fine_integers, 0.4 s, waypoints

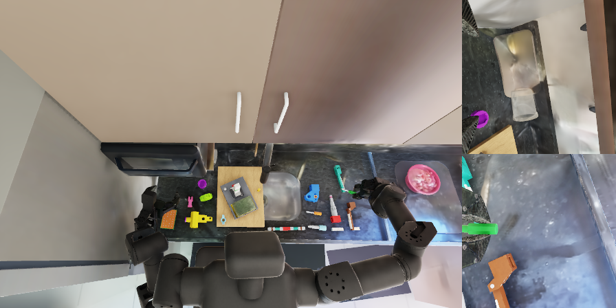R 395 -603 64, 12 1 -99, -95 30 -11, 14. L 380 338 226, 80 -19 -56, -25 -97 -2, 95. Camera 77 58 1347, 39 -1 -92, 0 -100 1
39524,-60329,6385,-18009,24460,-915,1432,37987,33774,22600,26703,-3460,14157,9460

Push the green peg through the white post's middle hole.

39755,-46065,8446,-14963,21434,-1961,0,37987,33774,22599,26703,-3460,14157,9460
